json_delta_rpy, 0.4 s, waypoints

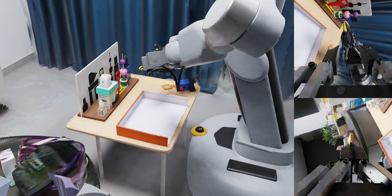R 386 40 210, 61 76 -23, -35 -1 -94, 4. L 312 91 265, 54 -68 -49, 33 -37 87, 36. Camera -54 1102 756, 32 -80 -51, -93 -36 -1

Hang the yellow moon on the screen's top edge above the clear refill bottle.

{"right": {"position": {"x": -3.4, "y": -0.3, "z": -3.5}, "rotation": {"roll": 4.5, "pitch": 6.3, "yaw": -4.7}, "grip": 0.00}, "left": {"position": {"x": 2.1, "y": -1.4, "z": -10.5}, "rotation": {"roll": -8.2, "pitch": 3.5, "yaw": 6.2}, "grip": 0.36}}
